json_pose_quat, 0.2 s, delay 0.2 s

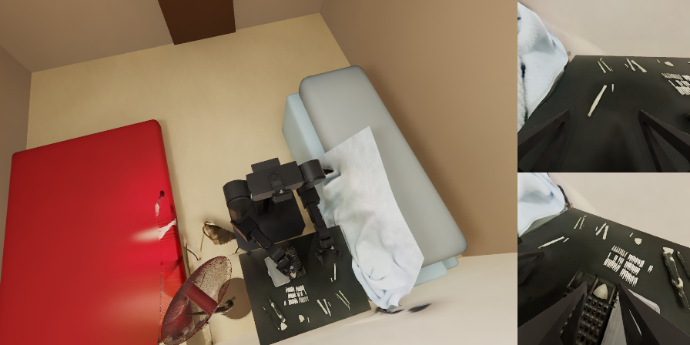R 437 -14 99, 73 39 -56, 46 -89 -1, 46. L 440 224 53, 93 -1 -37, -1 -100 -1, 99. Camera 384 -202 1591, -37 11 -92, 30 96 0
{"right": {"position": [0.437, -0.014, 0.099], "rotation": [0.118, -0.857, -0.207, -0.457], "gripper": 0.046}, "left": {"position": [0.440, 0.224, 0.053], "rotation": [0.000, -0.827, 0.008, -0.562], "gripper": 0.099}}

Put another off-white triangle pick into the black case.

{"right": {"position": [0.437, -0.010, 0.107], "rotation": [0.123, -0.854, -0.204, -0.463], "gripper": 0.047}}
